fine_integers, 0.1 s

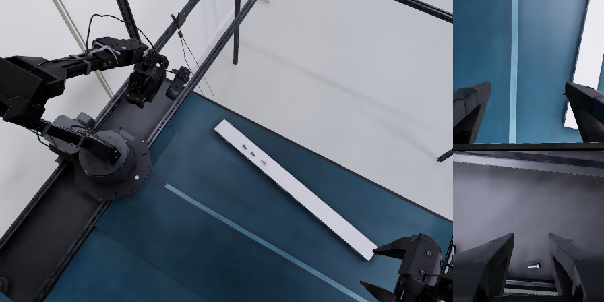R -219 -474 70, -1 -3 -100, 99 10 -2, 27. L -50 197 220, 0 -63 -78, -100 -1 0, 62. Camera 137 -27 950, -33 -19 -93, -50 87 0
-21862,-47442,7033,21026,23246,-440,2692,-5042,19745,22040,18378,-18167,6479,6227

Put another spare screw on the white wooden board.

-21018,-53740,6948,20003,24423,-791,2766,-5029,19749,22017,18375,-18170,6483,6280
